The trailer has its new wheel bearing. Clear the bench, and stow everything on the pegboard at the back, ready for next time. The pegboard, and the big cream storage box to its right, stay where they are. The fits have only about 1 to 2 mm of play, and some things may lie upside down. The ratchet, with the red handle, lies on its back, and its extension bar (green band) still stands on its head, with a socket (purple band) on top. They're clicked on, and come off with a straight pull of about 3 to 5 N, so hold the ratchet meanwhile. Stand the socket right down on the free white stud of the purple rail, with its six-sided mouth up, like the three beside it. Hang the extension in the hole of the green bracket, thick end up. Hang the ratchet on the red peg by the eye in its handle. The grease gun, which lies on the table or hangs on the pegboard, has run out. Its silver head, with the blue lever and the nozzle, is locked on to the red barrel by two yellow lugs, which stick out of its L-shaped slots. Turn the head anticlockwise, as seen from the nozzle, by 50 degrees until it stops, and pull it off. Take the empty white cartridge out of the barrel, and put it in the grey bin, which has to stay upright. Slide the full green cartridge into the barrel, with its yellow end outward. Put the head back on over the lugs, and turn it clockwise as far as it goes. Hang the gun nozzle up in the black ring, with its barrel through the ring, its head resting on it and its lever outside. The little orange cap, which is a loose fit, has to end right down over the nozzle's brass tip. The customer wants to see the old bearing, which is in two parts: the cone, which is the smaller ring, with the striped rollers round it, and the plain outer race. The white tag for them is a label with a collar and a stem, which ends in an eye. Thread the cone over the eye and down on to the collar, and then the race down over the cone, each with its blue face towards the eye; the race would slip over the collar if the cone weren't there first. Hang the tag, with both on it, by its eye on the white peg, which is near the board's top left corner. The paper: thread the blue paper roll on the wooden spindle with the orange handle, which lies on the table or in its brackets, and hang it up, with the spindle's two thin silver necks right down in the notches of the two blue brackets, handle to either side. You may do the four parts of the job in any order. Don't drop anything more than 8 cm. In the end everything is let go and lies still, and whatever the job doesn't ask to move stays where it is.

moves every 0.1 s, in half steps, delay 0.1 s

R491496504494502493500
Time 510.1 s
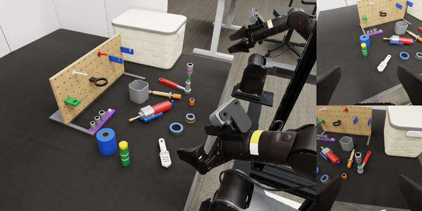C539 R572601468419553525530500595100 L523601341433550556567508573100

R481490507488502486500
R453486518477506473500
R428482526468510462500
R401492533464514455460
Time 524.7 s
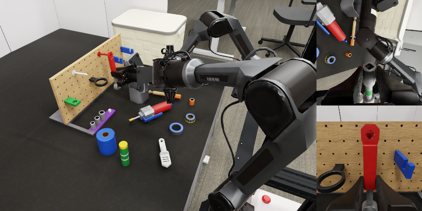C539 R455629462411514543543503590020 L514600411510554584498416554022

R496500501
hold
hold
hold
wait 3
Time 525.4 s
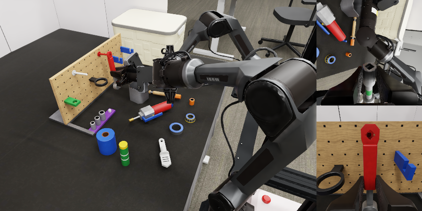C539 R454629462411514543543503590020 L514600411510554584498416554022

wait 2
R498502500
R496502501
R491502504
R487502507
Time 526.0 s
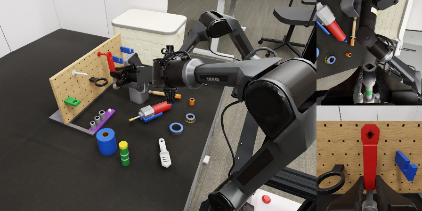C539 R454629462410514542543502590020 L514600411510554584498416554022

R485502508
R485502508
R489500505
R491500504
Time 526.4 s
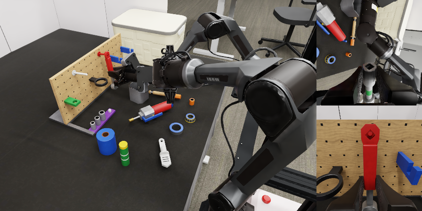C539 R451630463410514542543502590020 L514600411510554584498416554022

R493500504
R495500503
hold
hold
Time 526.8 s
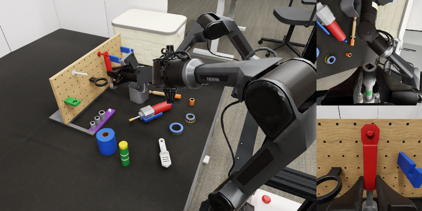C539 R450630464410514542543502590020 L514600411510554584498416554022

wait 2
R497500503
R491500504
R489500507
R487500507
R493500504500500500514
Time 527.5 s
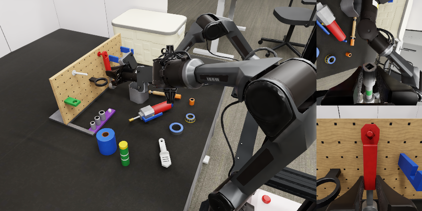C539 R449630464410514542543502590020 L514600411510554584498416554022

R496500501500500500514
R500500500500500500510
hold
R502504500
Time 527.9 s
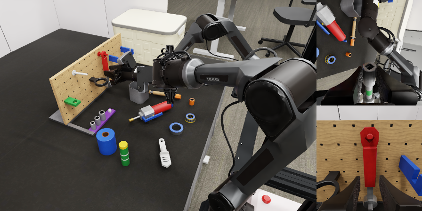C539 R448629465410513542543503590033 L514600411510554584498416554022

R502506500
R513502493
R525500486
R547492480496500499500
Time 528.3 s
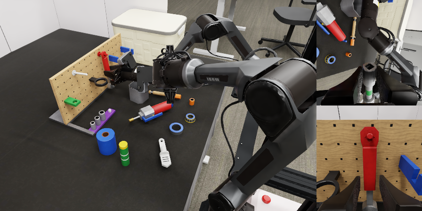C539 R450630465411514543543501590033 L514600411510554584498416554022

R561480473488498501500
R556458478467498500500 L486508503498488499490
R547444489448496498500 L473516509496478499490
R541430490429494497517 L444526516493454498490
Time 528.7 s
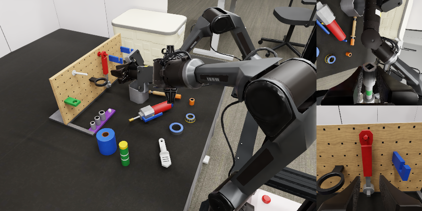C539 R457624462410519539542512590033 L514601411508554584497416555022

R540426488420490495517 L414532519493434498490
R549422482416488494508 L399530516498420500490
R558420476416486492500 L393526510503414503490
R574416459416480492500 L398508502514414507490
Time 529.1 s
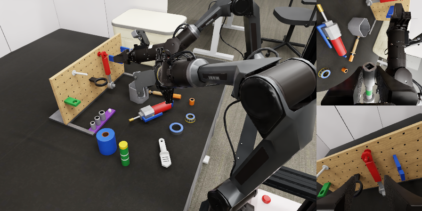C539 R464609459408534521537550579049 L501605414477555580476417550022

R584410449416478492500 L402490495523416509490
R598408439418474491500 L413468488534422514490
R607406433422472492500 L424450484544426518490
R616410428428468493500 L441432479553434522490
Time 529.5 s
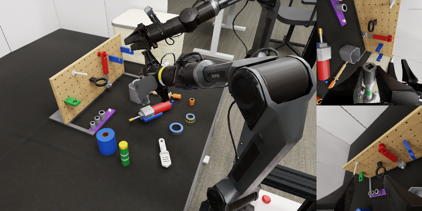C539 R478591451408539492529579554049 L488603414441542569463410523022

R622412425434468491500 L455418476558442525490
R618424428444468491500 L471416474558454525490
R613434433453470491500 L484418477553464524490
R585460452467476492500 L491436482540476521490
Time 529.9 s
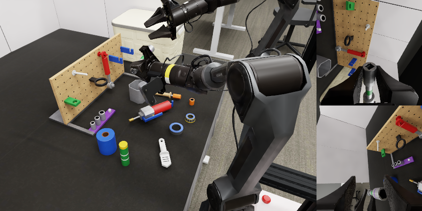C539 R498574440413534463524593530049 L483590410418513556472405482022

R561478464478484493500 L497452488529484516490
R534492479486492493500 L499470494515492513490
R518500489490496494500 L500482498508496508490
R511504493493498496500 L498488499504498507490
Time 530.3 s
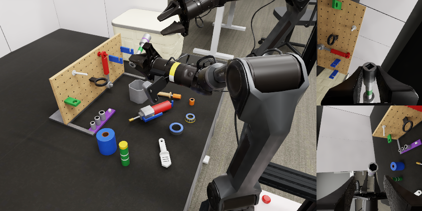C539 R503572437416533458524594525049 L483586409416506553476406474022

R507504494 L498490500502498508490
R507504494 L498490500502498508490
R507504494 L498490500502498508490
R507502494 L498492500501500506490
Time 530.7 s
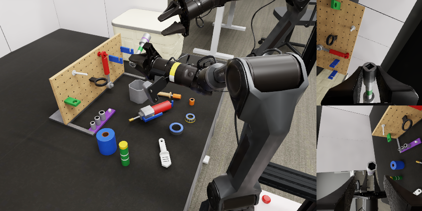C539 R504572437416533457525594524049 L483586409415505553478406473022

R505500495 L498494500
R501500498
hold
hold
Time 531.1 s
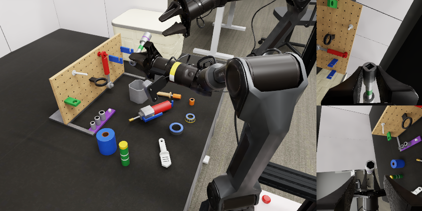C539 R504572436416533456525594523049 L483585409416503553480406473022

hold
hold
hold
hold
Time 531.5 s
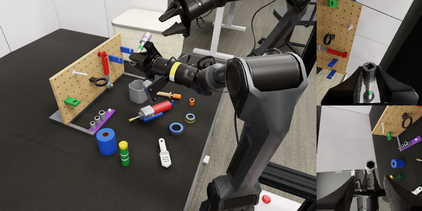C539 R504572436416533456525594522049 L483585409416503553480406473022

hold
hold
hold
hold
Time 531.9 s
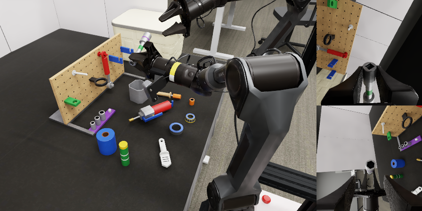C539 R504572436416533456525594522049 L483585409415503553480406473022

hold
hold
hold
hold
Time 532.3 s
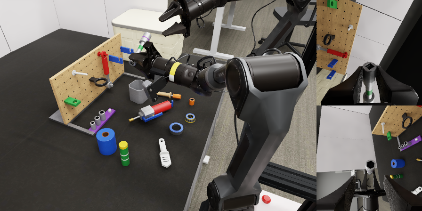C539 R504572436416533456525594522049 L483585409415503553480406473022

hold
hold
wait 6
R490502492502498501500
R478506487505498503500
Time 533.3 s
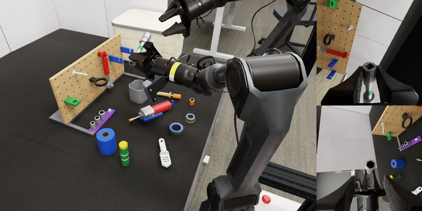C539 R504573436417533456525594523049 L483585409415503553480406473022

R462512480
R451514475
R444514475
R442514475
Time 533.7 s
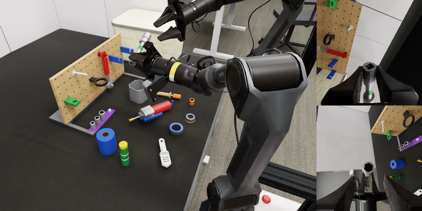C539 R498576432417534456525594525049 L483585409415503553480406473022

R450510479
R456506482
R470500487
R477498491
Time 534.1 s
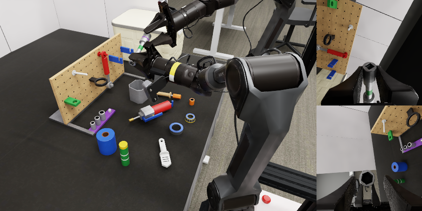C539 R492579429417534456525594525049 L483585409415503553480406473022

R484496496
R489494498
R496492501497502503482
R499490504496502501482
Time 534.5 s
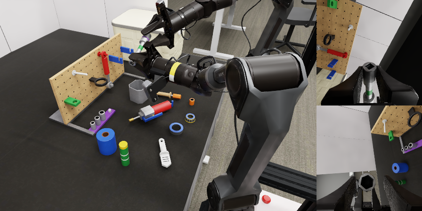C539 R490579428417533456525594524040 L483585409415503553480406473022

R499492504496502501460
R501494504498502500468
R500496502498500500475 L500496500
R500496502498500500475
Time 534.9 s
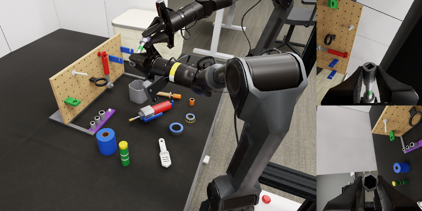C539 R490579428416533456525594523026 L483586409416503553479406474022

R500496502500500500475
R498494509500502502490 L497498497502498500490
R497492511500504502490 L495498495502496500490
R494488518501508504490 L491500488502494500490
R494486524501510504490 L487502482502490500490
R491484531501512506490 L482504478501488498490
R489480538501514506490 L479506472501486498490
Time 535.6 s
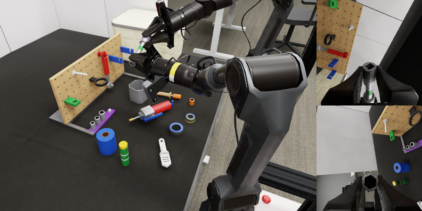C539 R490578429416532456525594522026 L483586408415503553479406473022

R490482535503514505490 L481506474501486498490
R492484527501510506490 L487506479501490498490
R496484516501506506490 L493506487500494498490
R496486509501504504490 L496508491
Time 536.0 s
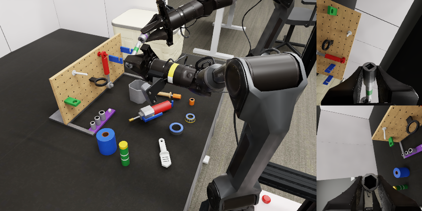C539 R489578433413532461525594522026 L480586405412503548480407470022

R498488507 L496506493
R498488507 L497506495
R498486507 L497506495
R499488504 L499506494
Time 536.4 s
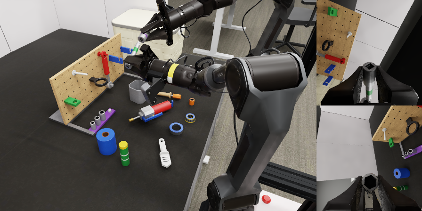C539 R489577434413532462525594522026 L480586405412503548480407470022

R499488504 L499506494
R499494502 L499504496
hold
hold
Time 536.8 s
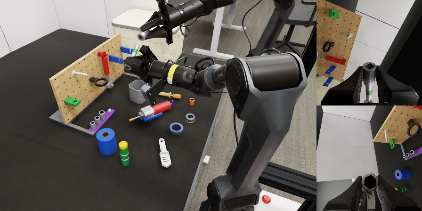C539 R489576434413531462524595522026 L480586405412504547480407470022

hold
L491504506491502506490
L482508513482504511490
L465518525464508523490
L453526536450512531490
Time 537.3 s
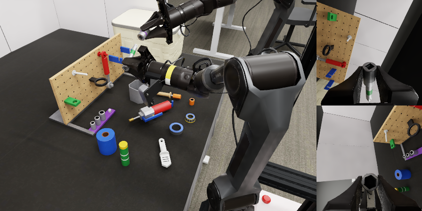C539 R489576434413531462524595522026 L476588404411503546485404478022

L446530540439516536490
L444530539435516537490
R490510492508496500490 L442530531433516539490
R478522487518490500490 L441530527431518539490
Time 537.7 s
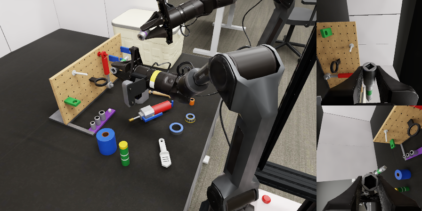C539 R489576434412530462523595522026 L466594409414503551505401514022

R453550476538482497490 L442528523431518539490
R434578467552474495490 L443526520431518539490
R425604465564468493490 L442522516431516539490
R426616460568464492490 L440520515431516539490
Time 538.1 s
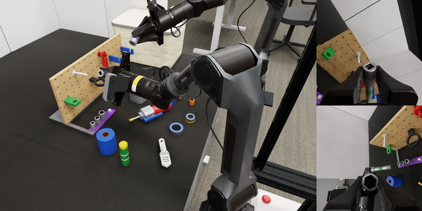C539 R478584432416540463520586547026 L456599410418505557528417548022

R429626464570460491490 L435516512431516539490
R433632471572460491490 L433514510431516539490
R437638478572462491490 L430508507431514539490
R440642484572462491490 L429502505433512539490
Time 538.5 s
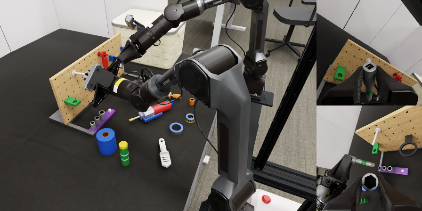C539 R466605428426558466509559580026 L444602410421510560548449571022

R444646491569464489490 L435498502440510533490
R448646496569464489490 L440496500447510529490
R455638501564466491490 L459496502464506519490
R462628503560470492490 L474496502476504512490
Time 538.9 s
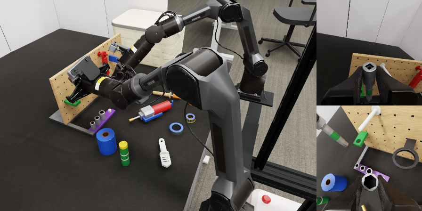C539 R456628429435572477492523597026 L433602410422514561558481579022

R474604502546476493490 L486498503487504507490
R482584500534482496490 L493498504494502501490
R491562496518490498490 L497498503
R498550492510494498490 L499496504
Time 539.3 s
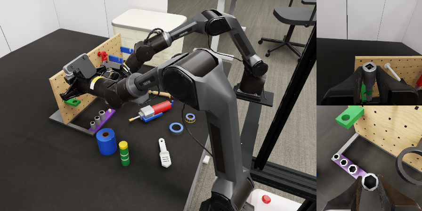C539 R452643431439578487481502598026 L432602410422515561560486579022

R500536490 L499496504
R500528490 L499494504
R502518489 L499494504
R503514489
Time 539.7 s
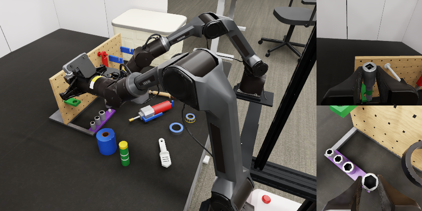C539 R452646431439578487480501598026 L432602410423516561560487579022

R503514489
R503514489
R505514488
R506512490
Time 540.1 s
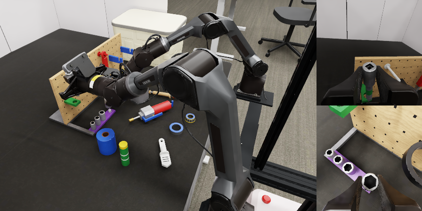C539 R452647431439578487480500598026 L432602410423516561560487579022

R504510491
R505510495
R503508497
R502504500
